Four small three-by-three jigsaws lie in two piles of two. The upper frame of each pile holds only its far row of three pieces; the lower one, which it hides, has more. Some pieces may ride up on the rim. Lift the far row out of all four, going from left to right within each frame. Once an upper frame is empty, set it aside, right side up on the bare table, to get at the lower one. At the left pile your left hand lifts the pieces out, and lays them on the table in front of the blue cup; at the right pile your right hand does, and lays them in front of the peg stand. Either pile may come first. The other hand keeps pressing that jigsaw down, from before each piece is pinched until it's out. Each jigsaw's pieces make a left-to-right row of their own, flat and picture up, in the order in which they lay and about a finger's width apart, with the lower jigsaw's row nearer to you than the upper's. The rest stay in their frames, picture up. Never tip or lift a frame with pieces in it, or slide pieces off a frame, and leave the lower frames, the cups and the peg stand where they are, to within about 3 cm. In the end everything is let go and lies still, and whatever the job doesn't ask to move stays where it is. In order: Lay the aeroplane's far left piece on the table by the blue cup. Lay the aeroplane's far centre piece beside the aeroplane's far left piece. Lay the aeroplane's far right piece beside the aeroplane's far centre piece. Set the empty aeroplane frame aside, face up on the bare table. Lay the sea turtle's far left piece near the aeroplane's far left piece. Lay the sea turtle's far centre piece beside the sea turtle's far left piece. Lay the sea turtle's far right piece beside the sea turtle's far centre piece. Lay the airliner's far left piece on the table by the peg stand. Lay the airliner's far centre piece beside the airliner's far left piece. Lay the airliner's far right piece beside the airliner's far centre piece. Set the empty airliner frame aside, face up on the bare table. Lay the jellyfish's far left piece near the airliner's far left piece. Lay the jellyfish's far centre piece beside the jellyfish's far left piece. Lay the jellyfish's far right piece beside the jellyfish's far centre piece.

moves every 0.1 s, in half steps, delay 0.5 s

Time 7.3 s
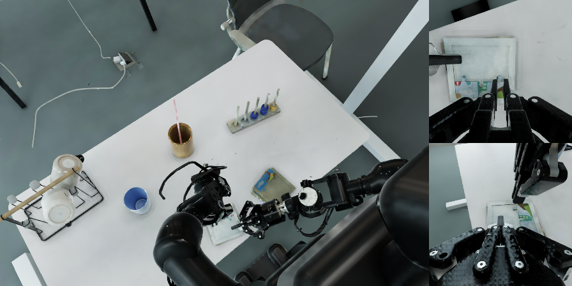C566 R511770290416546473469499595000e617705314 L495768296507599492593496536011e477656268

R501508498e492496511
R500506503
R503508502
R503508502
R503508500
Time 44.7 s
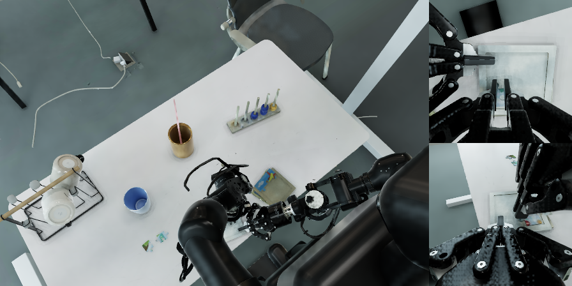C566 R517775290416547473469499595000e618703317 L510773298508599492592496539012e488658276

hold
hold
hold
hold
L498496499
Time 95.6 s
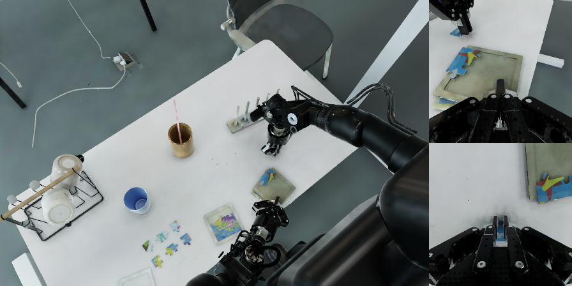C566 R553777362512598487420502440013e580672338 L549774318539553576411500546000e487697242

R485484464504538501500e491462506
R483488462504536501500e484462501
R484492465506534499500
R481494458503534500500
R484498455503534500500
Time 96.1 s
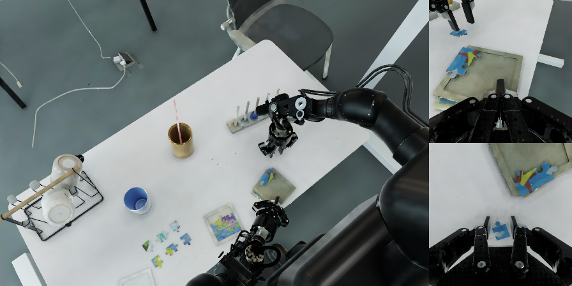C566 R552771358509599487405504470037e584662345 L549774318539553576411500546000e487697242

R483498460503536500500e479484492
R481502458503536500500e474488488
R482506464506532499500
R488504473503518500500
R492508477502520501500
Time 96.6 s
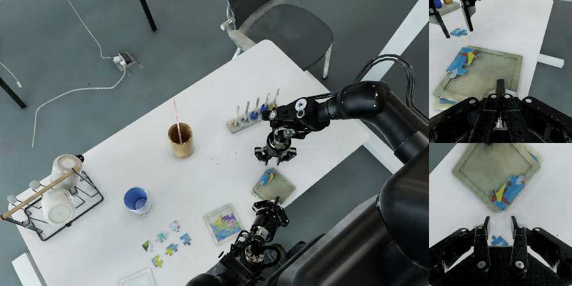C566 R548769348504599489400505505038e582656345 L549774318539553576411500546000e487697242

R490510477502528501500
R494510478500520500500e489506492
R494510485503520500500e489506492
R496510492504524498500
R495512486500522500500
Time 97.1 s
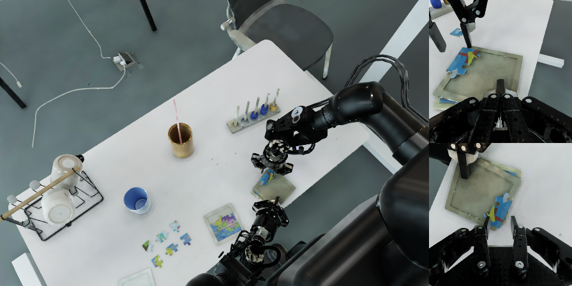C566 R544770340501600492406504533038e579656344 L549774318539553576411500546000e487697242

R498514493503528500500
R498514496504536501500
R498510496502520501500
R501508498
R499506502
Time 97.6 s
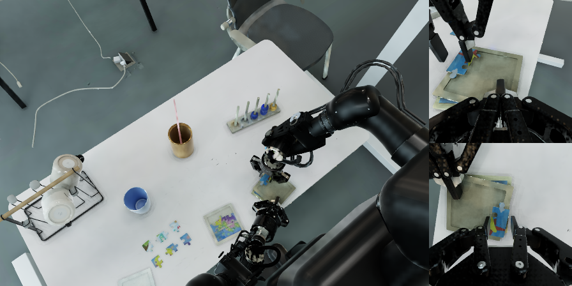C566 R543772336500600493415504553038e578658343 L549774318539553576411500546000e487697242

R500504500e488496493
Re489494494
R496500502
hold
hold
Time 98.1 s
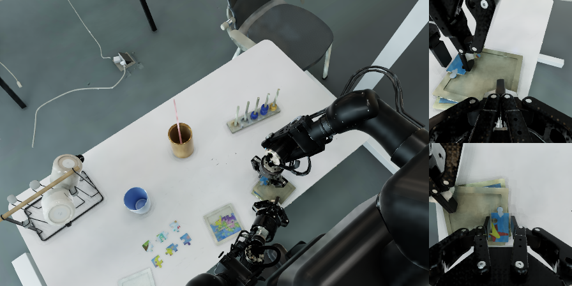C566 R543775335499600495426502567038e579661342 L549774318539553576411500546000e487697242

hold
hold
hold
hold
hold
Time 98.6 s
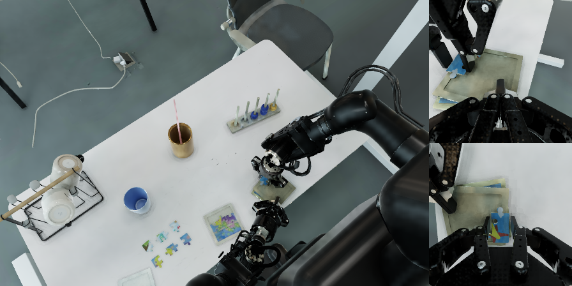C566 R543775335499600495425502566038e578661342 L549774318539553576411500546000e487697242

R500500503500500500488
R500500503500500500488
R500500500500500500492
hold
hold
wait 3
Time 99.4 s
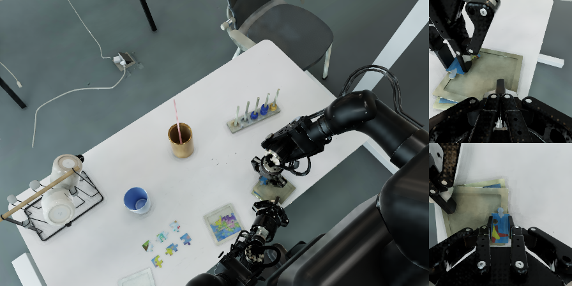C566 R543775335499600495425502567028e578661342 L549774318539553576411500546000e487697242

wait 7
R499498502
R498494503
R498484503
R499478502
R509480522500504500500
R519486542500506500500
R527494558501508498500
R529498562501506498500
R529500564502506501500
R530502563502508501500
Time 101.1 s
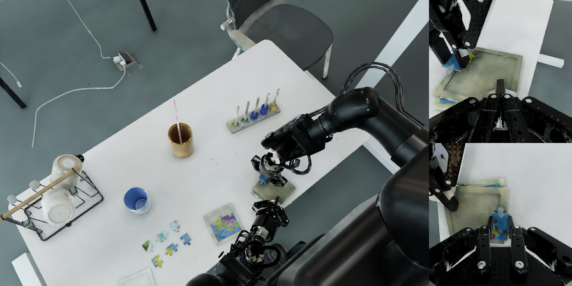C566 R543772335499600495425503567028e579659343 L549774318539553576411500546000e487697242

R530504563501508498500e512498507
R530504563501508498500e509500504
R528504563502506501500
R529506562502506501500
R530510557501508498500
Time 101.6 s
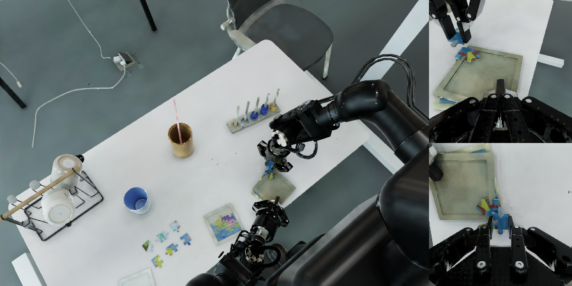C566 R549771348498600495429502570028e584657346 L549774318539553576411500546000e487697242

R524510548501506498500
R520508540500504500500
R517508530
R515508526501504498500
R513506520
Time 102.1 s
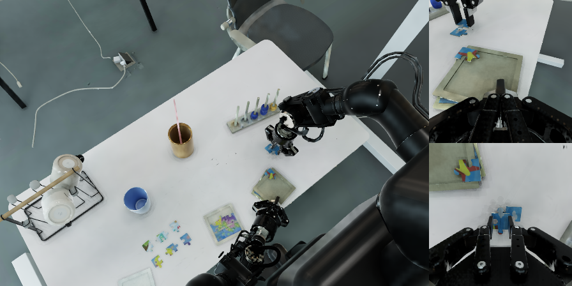C566 R556773363498600495433502574028e587658348 L549774318539553576411500546000e487697242

R506506515500502500500
R504504511e491504496
R506506509500504500500e489504494
R503508512
R503510512502504501500
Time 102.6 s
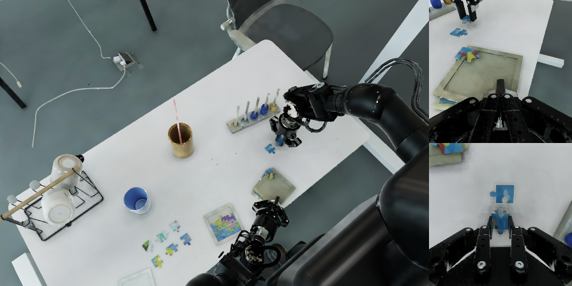C566 R560774371498600495435503576028e589662347 L549774318539553576411500546000e487697242

R504508505
R502504501500500500506
R497502500500500500506
hold
hold
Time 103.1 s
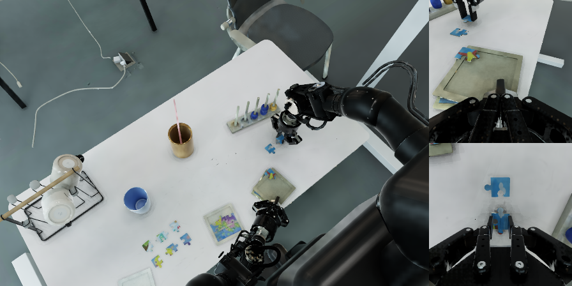C566 R561776374498600495438502578028e588664346 L549774318539553576411500546000e487697242

hold
hold
R500490500498484499500
R500480500497468500500
R496472492497462500479
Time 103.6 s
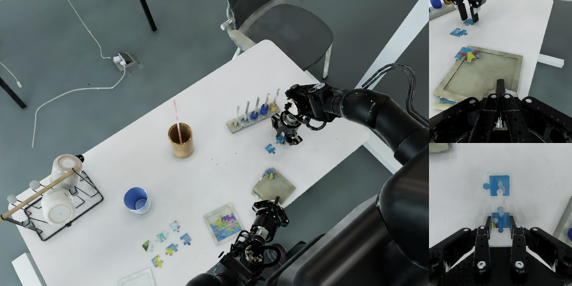C566 R562777374498600496438502578033e587665346 L549774318539553576411500546000e487697242

R496472482497462500479
R493478470497462500487
R490482463496464499500
R490486457496462499500
R490488457497462500500
R489490454494462501500
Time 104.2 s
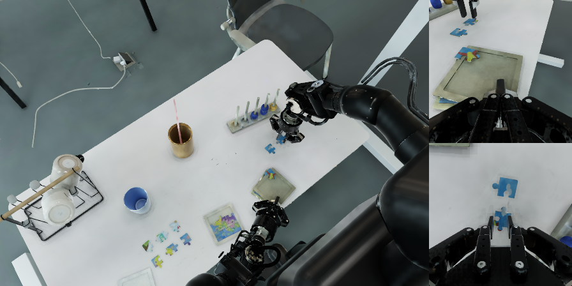C566 R561773373499600493422504563021e586661346 L549774318539553576411500546000e487697242

R489492454494462501500e471476486
R489494454497462500500e469480484
R488496453497460500500
R488498453496462499500
R490498453496462499500
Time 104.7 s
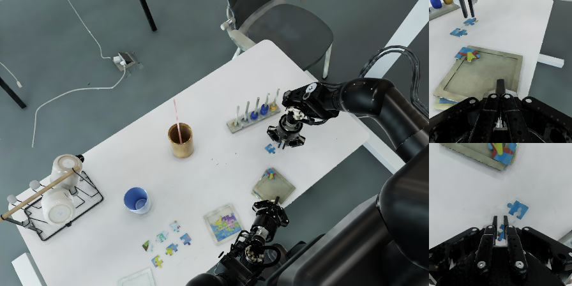C566 R559770364502600490406505533013e583654346 L549774318539553576411500546000e487697242

R489500452496462499500
R490502453496462499500
R489504454497460500500
R491506456496462499500e494504495
R492508457496462499500e498512499
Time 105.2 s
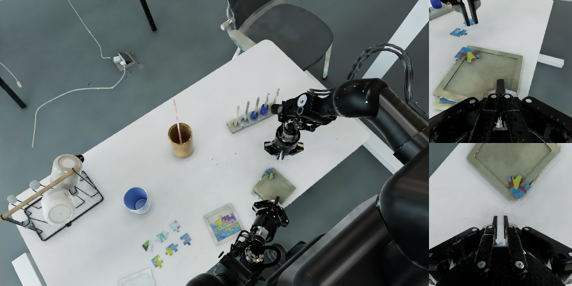C566 R556769353505599488400505499013e577650343 L549774318539553576411500546000e487697242

R494512465494468501500
R498508476496478499500
R496510482497476500500
R497512488497472500500e506518502
R500510487497478500500e511518508
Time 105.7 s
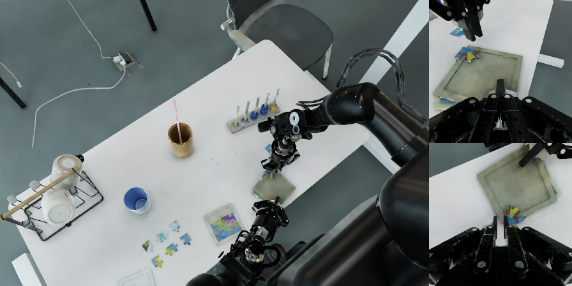C566 R552770343510599488407505464013e572649339 L549774318539553576411500546000e487697242

R500510493497478500500
R502512497497470500500
R500510497497478500500
R501508498498494499500e516518509
R500508500e520518513
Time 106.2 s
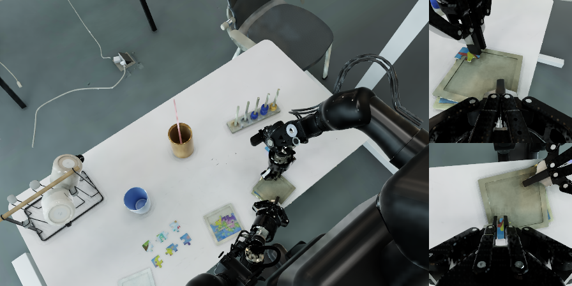C566 R551772338513598488418503442013e571653338 L549774318539553576411500546000e487697242

R503508500
R503506502
R502504501
hold
hold
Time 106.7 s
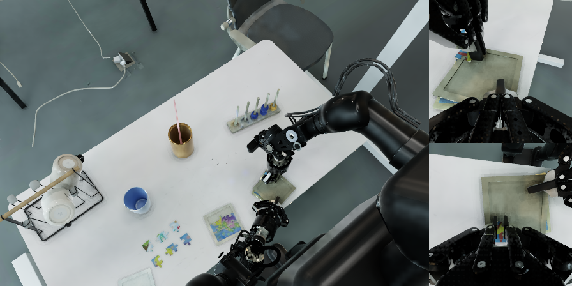C566 R550774337514598488429502430013e572656339 L549774318539553576411500546000e487697242

Re509506504
Re509506504
hold
hold
hold
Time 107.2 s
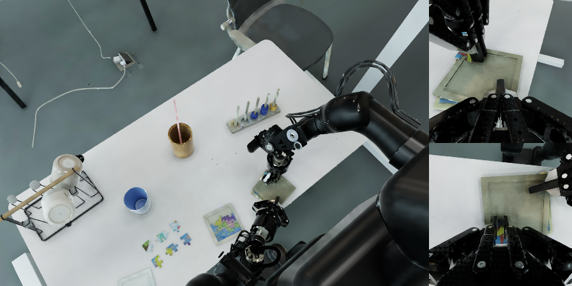C566 R550775337514598488428502431013e574658339 L549774318539553576411500546000e487697242

R502502501500500500494
R502502501500500500494
hold
hold
hold
hold
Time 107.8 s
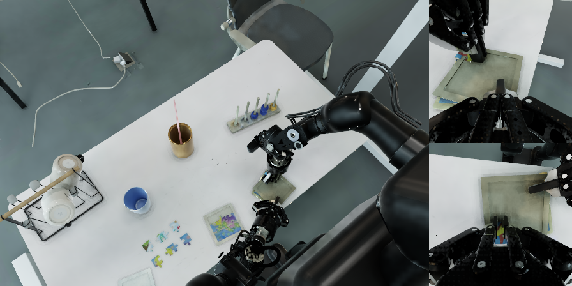C566 R550775337514598488428502431012e575659340 L549774318539553576411500546000e487697242

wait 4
R502498501
R500496503
R500486503
R502478501
R513480522
R525486544500502500500
R534492561500504500500 L498492499
R536496565500506500500e539502524 L500482497e488498486
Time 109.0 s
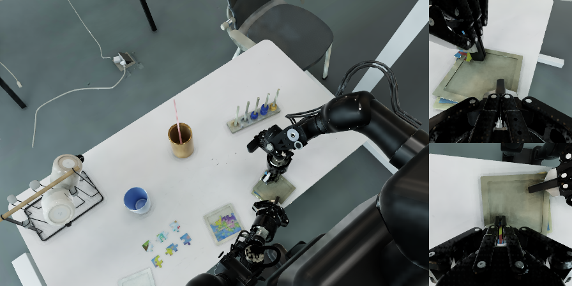C566 R550775337514598488428502430007e575658340 L549774318539553576411500546000e487697242

R540500567503506500500 L486474489e474492475
R539502562500506500500 L471474478
R539502562 L462484474
R539504564501506498500 L461486478
R538506563503506500500 L470490483
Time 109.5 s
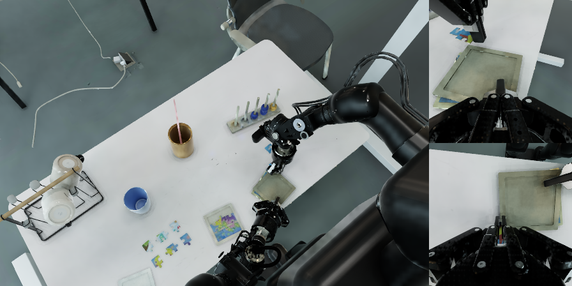C566 R555771345514598487428501431007e579655344 L549773318539553575411499546000e486697241

R538506563502506501500 L478492486
R537506558 L490494493
R533508552 L498496499
R526508539501504498500 L504496501
R522508531 L504496501
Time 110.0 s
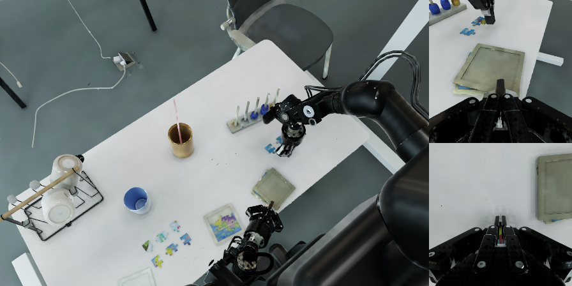C566 R564772361514598487425502434007e586658347 L542769312538554575411500546000e480694236

R515508524 L503496502
R513506520 L503496502
R511506516500502500500 L503496502
R509504512 L502496501
R507506510
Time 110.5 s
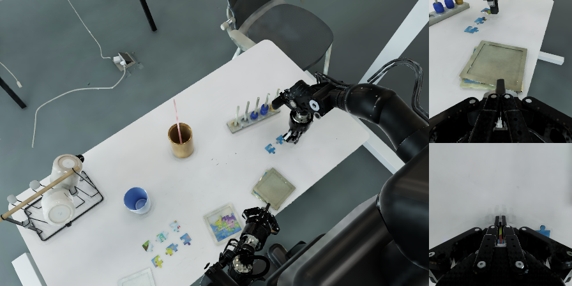C566 R571774373513598487423502436007e590664347 L540769311538554575411499546000e478693234

R506510509498502499500
R507512508
R505510506
R502504504498500499507
R500502503498500499507
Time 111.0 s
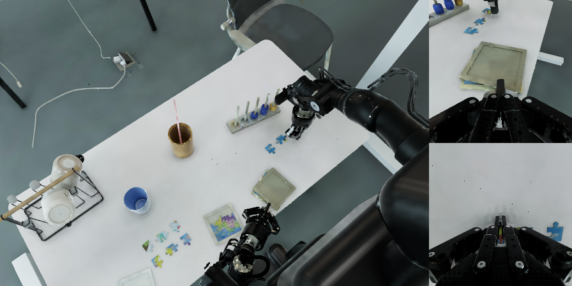C566 R574775378513598487422502437007e590669345 L540768311539553575411500546000e478692234

R498502499498502499505
R500500500
hold
hold
hold
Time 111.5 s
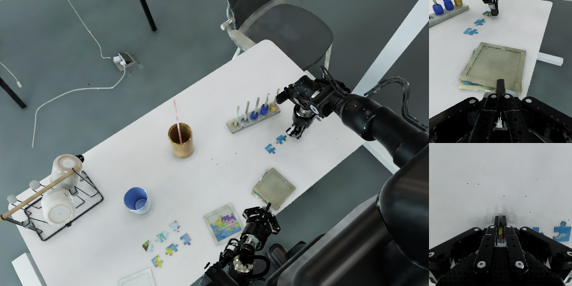C566 R575777379512598488422502438010e590674343 L541768311539553575411500546000e478692234

hold
R500490500502498501500
R500480500
R492468484503498502507
R487466468505496504507
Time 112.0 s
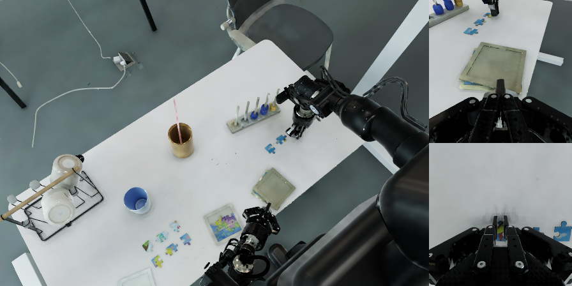C566 R575777379513598488422502438013e589673343 L540768311539553575411500546000e478692234

R481470446502496504505
R478478443502496504500
R475486436500496503500
R477490438503496502500
R476492435503496502500
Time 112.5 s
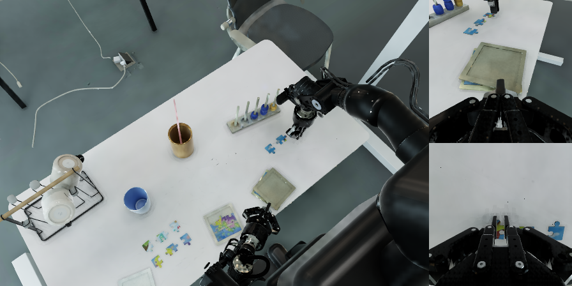C566 R574773377512599490423503436017e589663347 L540768311539553575411500546000e478692234

R476494432500494503500
R475500434503494502500
R476502435503496502500
R476506435502496501500
R479508444502496501500
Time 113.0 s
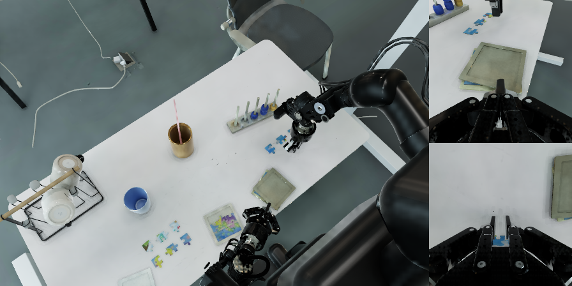C566 R568769362509599494425503434020e587649349 L540768311539553575411500546000e478692234

R486506459
R491510468502496501500
R490512473e500518500
R494512471502498501500e503518500
R497510480
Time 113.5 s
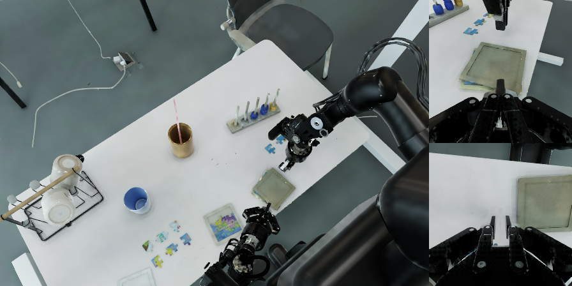C566 R562769346507600496428503431020e583647347 L540768311539553575411500546000e478692234

R501512488500498500500
R499512492502498501500
R498514496503498502500
R501512496
R502510497
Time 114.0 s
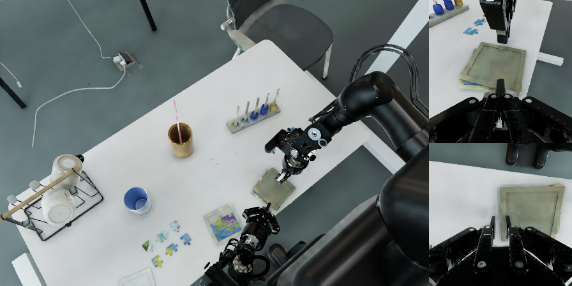C566 R559771338505600498429502429020e581650345 L540768311539553575411500546000e478692234

R502508501
R502508504
R502508504e509512504
R502506504e511512506
R503504502
